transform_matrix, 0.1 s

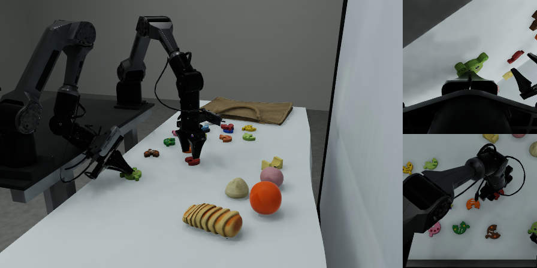R 184 -123 23, 75 22 -62, 21 81 55, 0. L 327 24 39, 1 0 -100, -72 69 -1, 59. Camera 627 -930 459, -25 91 -34, 96 27 0
right matrix: -0.622 0.214 0.753 0.184 0.545 0.809 0.220 -0.123 -0.562 0.548 -0.620 0.023; gripper: 0.000
left matrix: -0.689 -0.724 0.005 0.327 -0.724 0.689 -0.005 0.024 0.000 -0.007 -1.000 0.039; gripper: 0.059

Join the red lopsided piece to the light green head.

right matrix: -0.631 0.233 0.740 0.182 0.546 0.811 0.210 -0.123 -0.551 0.537 -0.639 0.019
left matrix: -0.637 -0.771 -0.004 0.330 -0.771 0.637 -0.004 0.028 0.006 0.001 -1.000 0.038
